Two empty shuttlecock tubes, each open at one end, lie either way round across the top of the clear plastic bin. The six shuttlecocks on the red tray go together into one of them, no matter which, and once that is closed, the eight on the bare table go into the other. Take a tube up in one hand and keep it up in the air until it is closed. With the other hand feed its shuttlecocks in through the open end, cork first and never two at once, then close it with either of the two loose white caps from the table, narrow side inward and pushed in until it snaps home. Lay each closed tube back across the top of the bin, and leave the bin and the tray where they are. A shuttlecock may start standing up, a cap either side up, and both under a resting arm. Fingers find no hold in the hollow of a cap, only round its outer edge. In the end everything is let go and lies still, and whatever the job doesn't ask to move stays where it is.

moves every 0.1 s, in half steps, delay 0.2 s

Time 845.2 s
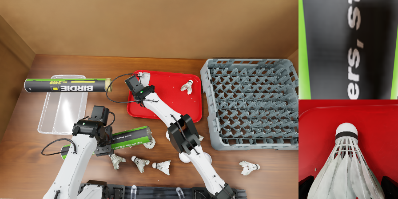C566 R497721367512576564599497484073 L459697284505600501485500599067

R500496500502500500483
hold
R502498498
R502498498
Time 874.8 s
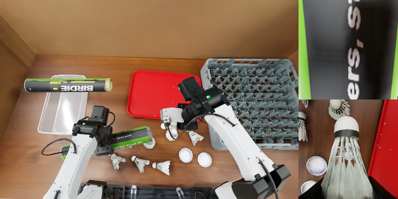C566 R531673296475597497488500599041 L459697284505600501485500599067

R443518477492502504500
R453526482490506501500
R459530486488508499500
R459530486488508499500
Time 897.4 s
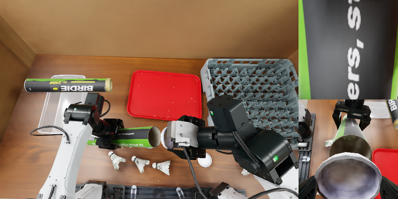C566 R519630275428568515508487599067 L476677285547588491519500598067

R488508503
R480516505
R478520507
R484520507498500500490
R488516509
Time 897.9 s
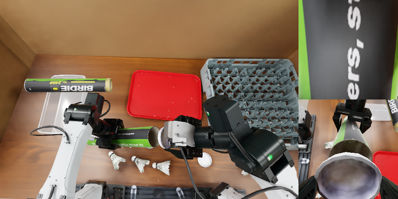C566 R516631276427567514507487599067 L476677285547588491519500598067

R490516507
R488514507
R488514509
R490516509
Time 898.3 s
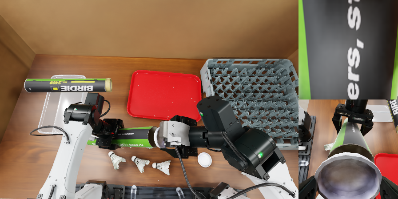C566 R513634276426566513506487599067 L476677285547588491519500598067

R494512508
R498512508
R500508508
R500508508
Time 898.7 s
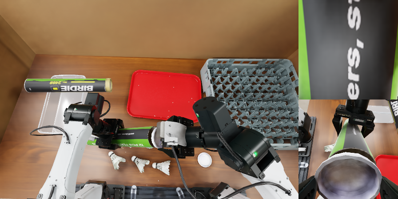C566 R512635276426566513506487599067 L476677285547588491519500598067

R500508508
R500508508
R500506506
R500504504
hold
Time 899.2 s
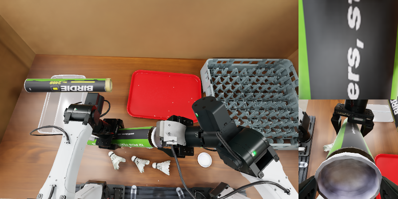C566 R512635277427567514507487599067 L476677285547588491519500598067

hold
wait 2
R494506500
R490510501
R490514501
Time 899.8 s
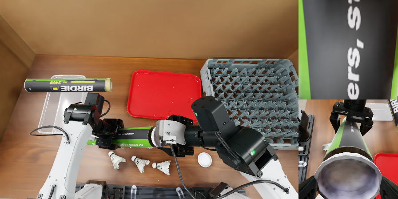C566 R511636278427567514507487599067 L476677285547588491519500598067

R490514503
R490512503
R490514503
R492512502
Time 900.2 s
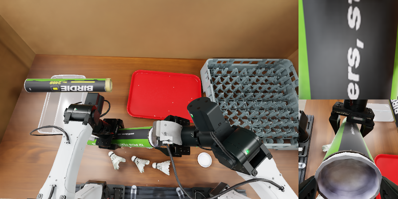C566 R510638278427567514507487599067 L476677285547588491519500598067

R494506500
R496502500 L504498498
L506498498
L506498498
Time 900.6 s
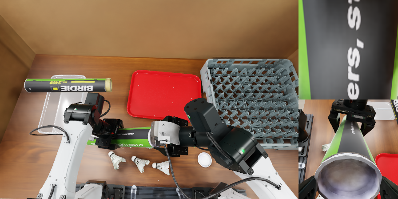C566 R509640278428568514507488599067 L476678285545589491519501598067

L504498498
L504498498
L504498498
L506498498
L504498498
L504498498
L504498498
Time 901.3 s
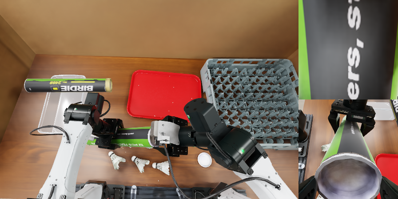C566 R509639278428568514508487599067 L476678285545589491519500598067

L504498498
L504498498
L504498498
R500502500500500500516 L504498498
R500502500500500500516 L504498498
R502500498498500498510
R506498500 L490504501500500506490
R522480499 L486506501500500508490
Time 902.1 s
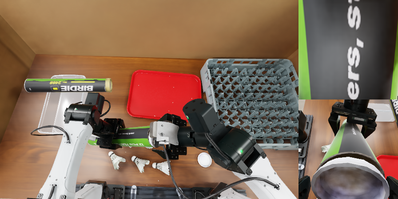C566 R508640278427567514507487599081 L478677285549587491519500598067

R538460496 L486506501500500508490
R530454500506500506500 L488506501500500508490
R514460507510498507500 L490506501500500508490
R508474504508498506500 L492504500
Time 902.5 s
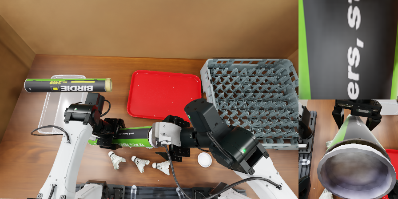C566 R511640276430570511507491599081 L478677285549587491519499598067

R508474504508498506500 L494502500
R508474504508500504500
R508476504508500504500
R506480504506500504500
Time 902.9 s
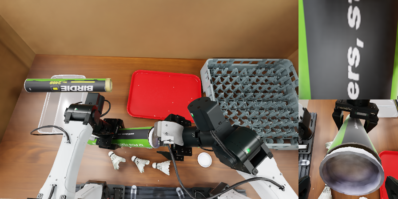C566 R512638277428569512507490599081 L477677285546588491519500598067

R506490502
R504492498
R502494496
R502494498
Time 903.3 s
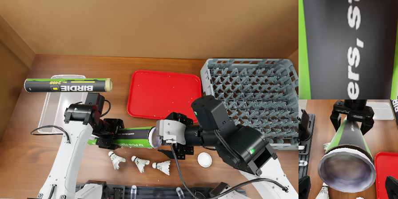C566 R512636278428568513507488599081 L476677285546588491519500598067

R502496498
hold
hold
hold
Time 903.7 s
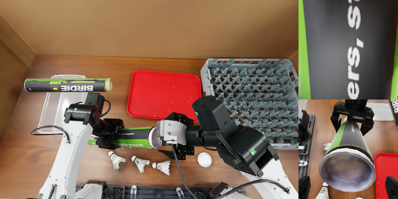C566 R512636277427567513507487599081 L476677285546588491519500598067

hold
hold
R500502500500500500460
R500502500500500500460
R494508500500500500482
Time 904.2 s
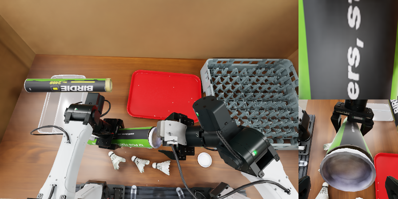C566 R512635277427567514507487599071 L476677285546588491519500598067

R488516501
R484524503
R486536501496502496500
R486542499494502494500
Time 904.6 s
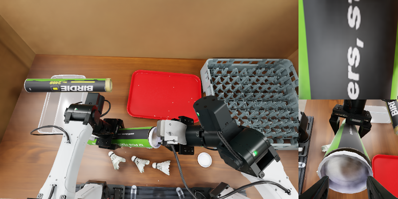C566 R512635278426565515507485599042 L476677285546588491519500598067

R488540499494502494500
R492536498496502494500
R492534498496502496500
R490538499496500494500
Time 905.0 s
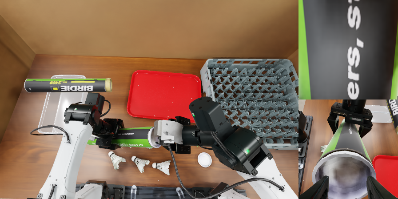C566 R510638279426566515507485599042 L476677285546588491519500598067

R490544501494500494500
R490542501494500492500 L504498500
R490538499492500492500 L506496500
R490536499492500492500 L508496500
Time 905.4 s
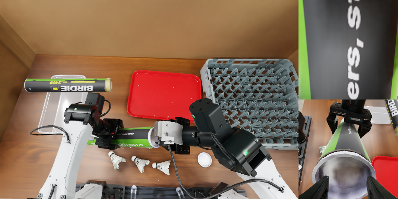C566 R510639279425565516507484598042 L476678285544589491519500598067

R490536499492500492500 L506496500
R490536499492500492500 L506496500
R490536499492500492500 L506496500
R492534498492500492500 L508496500
R496530498492502492500 L508496500500500494490
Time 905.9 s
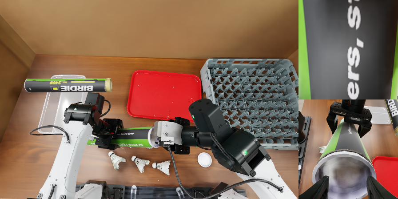C566 R509640279425565516507484598042 L475678285544589491519500598067

R496522502494502494500 L508496500
R498520502496500494500 L510496499500500494490
R498516502 L510494499500498492490
R498516500 L510496499500500492490
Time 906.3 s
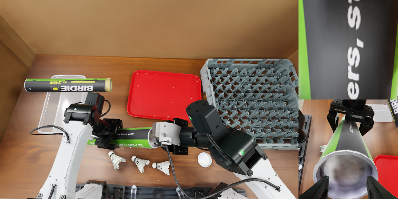C566 R509641278426566515508485599042 L475678285543590491519500598067

R498516500 L510496499500500492490
R498516500 L510496499500498492490
R498516502 L510496499500498494490
R498518500 L510496499500500494490
R500516500 L510496499500500494490
R500516500 L510496499
R498516500 L508496500
R498516500 L508498500
R500516500 L506498500
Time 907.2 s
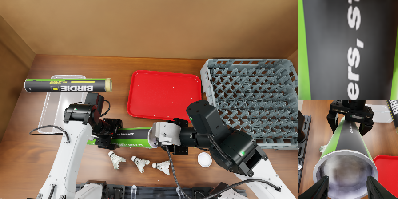C566 R509641278426565516508485599042 L475678285544589491519500598067

R500516500 L506498498
R500516500 L506498498
R498516500 L504498500
R498516500 L504496500
R500516498 L504496500
R500516498 L504496500
R498516498 L504498500
R498516500 L504498500
R498516500 L504498500
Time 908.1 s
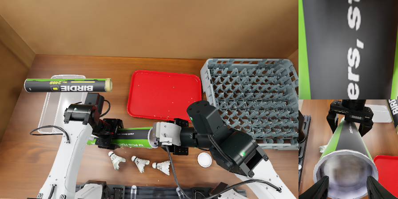C566 R509640278426565516508484598042 L476678285545589491519500598067

R498516498 L504498500
R498516498 L504498500
R514482493496498496518 L504498500
R527448487496498496518
R511412489500498500509
R490390495504498506500 L488504501500498506490
R490408501508500508500 L476512503501498514490
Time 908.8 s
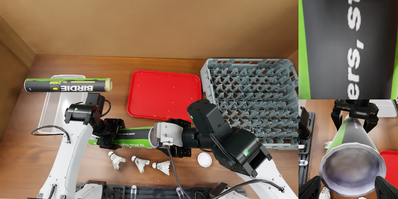C566 R511638276429570512507490599060 L479676285550586491519499598067

R492432498511500511500 L464520504501500522490
R504454498511502509500 L462524504501500526490
R506460500511502509500 L462524504501502526490
R506460500511500509500 L464522502501502526490
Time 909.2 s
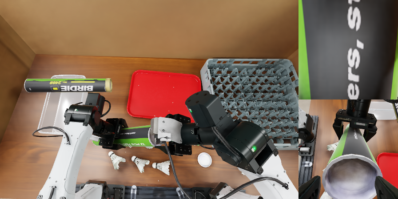C566 R509631276430571511506491599060 L482674285556582491518498598067

R506460498511500509500 L468520502501502522490
R506466498508500508500 L472518503501502518490
R508476498506500506500 L478514503501502514490
R506484498 L484510501501500510490
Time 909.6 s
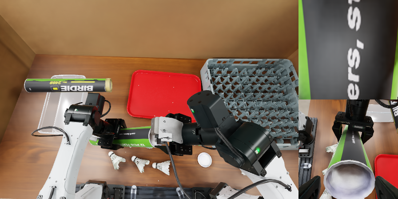C566 R509628277429569513507489599060 L479676285551585491519499598067

R506490496 L490508501498500506490
R504492496 L496504500
R504494496
R502496500
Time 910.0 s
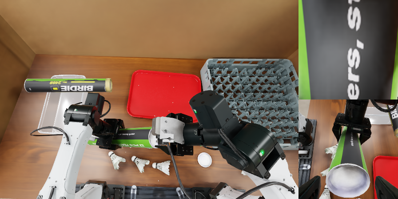C566 R509627276428568514507488599060 L477677285547588492519499598067

hold
hold
hold
hold
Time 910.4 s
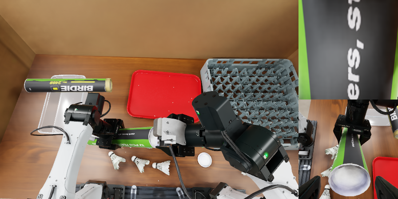C566 R510626276427567514507487599060 L477677285546588491519500598067

hold
L509492520512510505490
L518486539522520509490
L516478543531526516490
L510476540537528520490
L500474532539526524490
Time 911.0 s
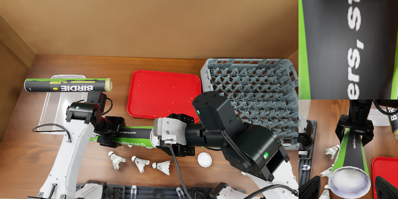C566 R510626276427567514507487599060 L478676288544589494523495597067

L494470530541524526490
L468470540536514528490
L445472551530502531490
L433480558526496529490
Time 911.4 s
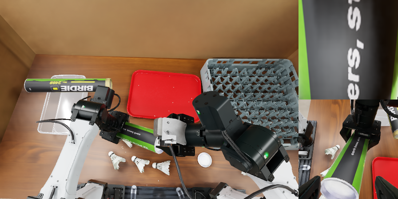C566 R510626276427567514507487599060 L479674294535594503537483592067

L423492558518490529490
L419502558512486529490
L415502558507484528490
L440498541507490522490
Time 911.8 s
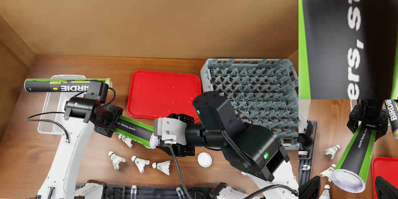C566 R510626276427567514507487599060 L470671301523596513536479591067

L438500537505490520490
L430502536503488520490
L412506543501484524490
L435504529501490520490
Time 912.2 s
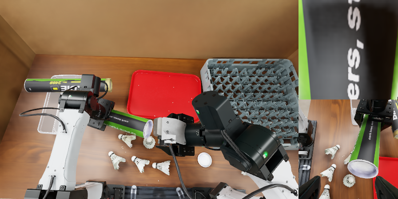C566 R510626276427567514507487599060 L460672308513598515531481593067

L433502525501490520490
L425500526501488520490
L407504529499484524490
L433504519499490520490
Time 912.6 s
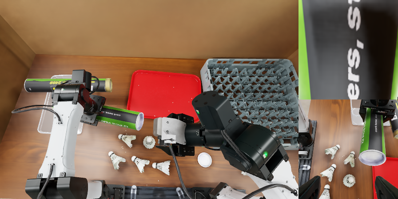C566 R510626276427567514507487599060 L448674313504599514523485596067

L431504516497492520490
L423502516497490520490
L405506517495486522490
L428504510495490518490
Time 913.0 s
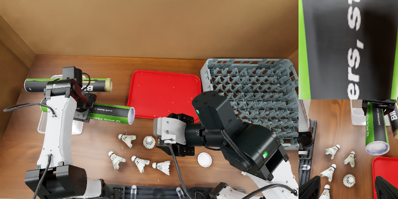C566 R510626276427567514507487599060 L437676315496599512517489598067

L428504506495490518490
L422502502493490520490
L404506501491486522490
L428504500493490518490
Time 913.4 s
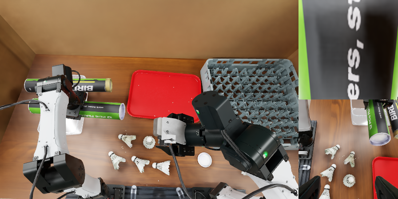C566 R510626276427567514507487599060 L427677317491599508511493599067

L434516497493492518490
L432526500493492518490
L424534498491490518490
L444530495491494514490
